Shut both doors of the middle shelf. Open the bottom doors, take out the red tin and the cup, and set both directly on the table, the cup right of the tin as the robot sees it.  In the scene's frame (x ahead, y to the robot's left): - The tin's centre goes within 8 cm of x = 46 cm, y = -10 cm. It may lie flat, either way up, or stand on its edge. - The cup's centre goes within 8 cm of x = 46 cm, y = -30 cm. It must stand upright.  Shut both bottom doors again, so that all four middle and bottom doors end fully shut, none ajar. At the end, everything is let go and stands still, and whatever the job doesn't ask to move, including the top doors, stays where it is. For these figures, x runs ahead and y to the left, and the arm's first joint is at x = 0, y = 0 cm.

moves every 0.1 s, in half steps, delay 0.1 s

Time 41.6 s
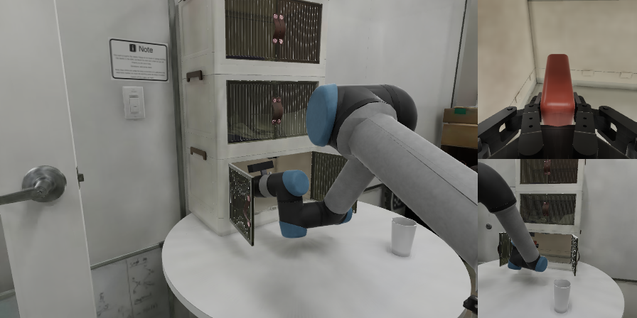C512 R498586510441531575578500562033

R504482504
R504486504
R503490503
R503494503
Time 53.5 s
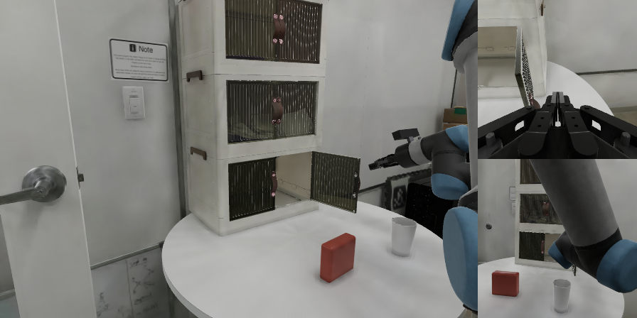C512 R615565504457545578587500549001

R394504475506494502499
R372502443503496503499
R352502417
R326498413503498503499
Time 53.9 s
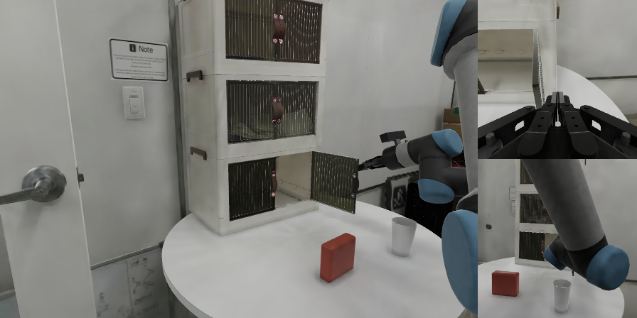C512 R605566502454543578586500551001

R308494415
R295492445506500502499
R286490473506502502499
R290490520506504502499
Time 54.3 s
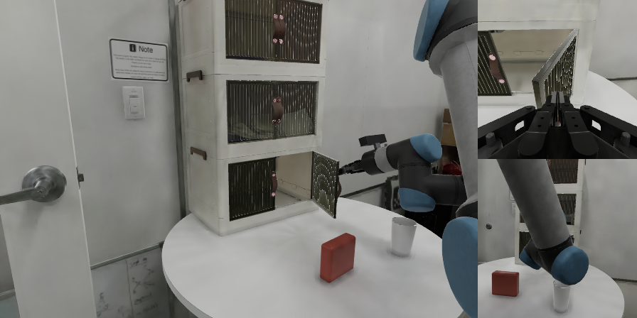C512 R580567493453541578586500551001

R297494558506508502499
R317494586504510501499
R335496602504510501499
R364496596504510501499
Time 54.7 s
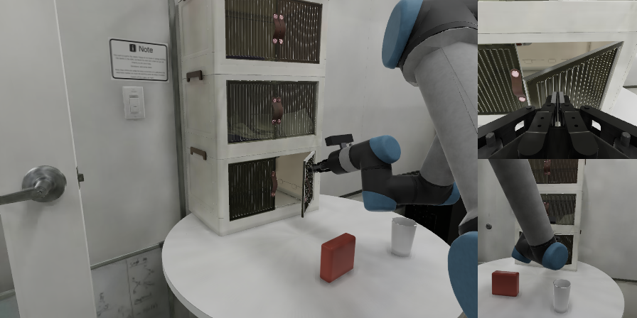C512 R560566499455540580587500549001

R390498585504508501499
R422498561501506501499
R446498543
R466500526
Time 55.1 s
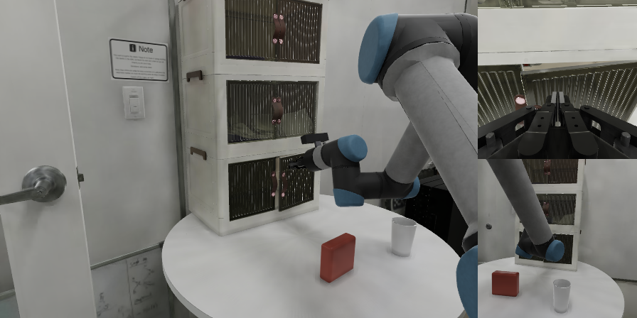C512 R546566510458538582589500546001

R480500514
R488500505
R492500501
R494500498
